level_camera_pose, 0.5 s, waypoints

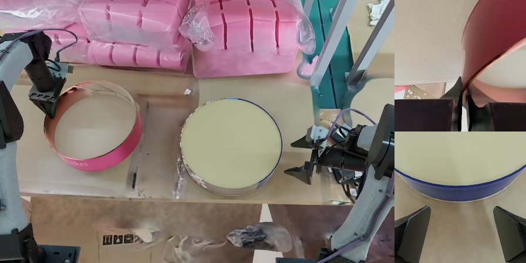R 255 930 403, -90 32 31, 32 0 95, 87. L -470 876 536, -1 99 -10, 98 -1 -22, 4. Camera 987, -2 88 47, 100 3 0
R564733351410532531532500595087 L383719384499599490598499478004

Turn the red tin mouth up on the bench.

R564733351410532530532500595087 L383719384498600490598500478000
